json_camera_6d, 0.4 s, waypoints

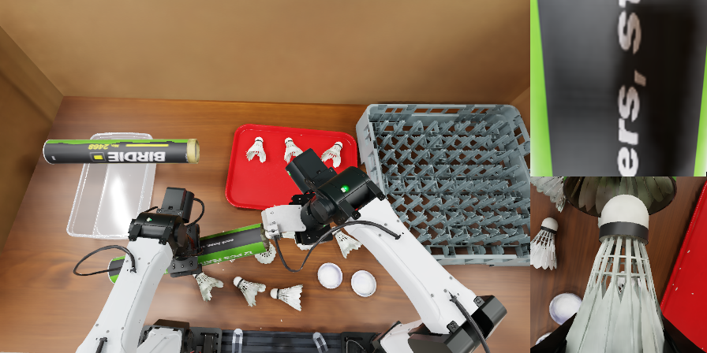R 74 118 681, -24 41 88, -17 -91 38, 41. L -180 195 752, 4 42 91, -16 -90 42, 67. Camera 891, 1 -41 -91
{"right": {"position": [0.074, 0.118, 0.681], "rotation": [-0.956, 0.063, -0.287, -0.173, -0.910, 0.377], "gripper": 0.041}, "left": {"position": [-0.180, 0.195, 0.752], "rotation": [-0.987, 0.160, -0.029, -0.158, -0.895, 0.416], "gripper": 0.067}}

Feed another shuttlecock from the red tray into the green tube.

{"right": {"position": [0.040, 0.135, 0.702], "rotation": [-0.969, 0.053, -0.241, -0.152, -0.897, 0.415], "gripper": 0.036}, "left": {"position": [-0.181, 0.195, 0.752], "rotation": [-0.987, 0.161, -0.030, -0.159, -0.895, 0.418], "gripper": 0.026}}
